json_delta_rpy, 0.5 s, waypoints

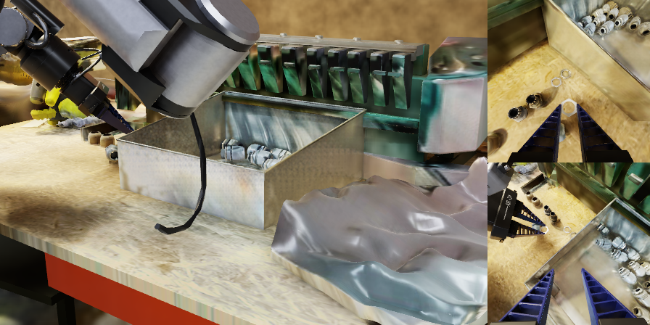R 369 -123 169, 42 45 -78, 73 -68 0, 44. L 398 17 67, 50 -55 -66, -71 -71 5, 26. Camera -369 -795 344, 78 55 -30, 58 -82 0

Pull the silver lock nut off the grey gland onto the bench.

{"right": {"position": {"x": 12.4, "y": -70.1, "z": 8.5}, "rotation": {"roll": 1.2, "pitch": -1.5, "yaw": -5.1}, "grip": 0.43}, "left": {"position": {"x": 10.1, "y": -31.7, "z": -53.1}, "rotation": {"roll": 2.4, "pitch": -1.7, "yaw": -2.1}, "grip": 0.18}}
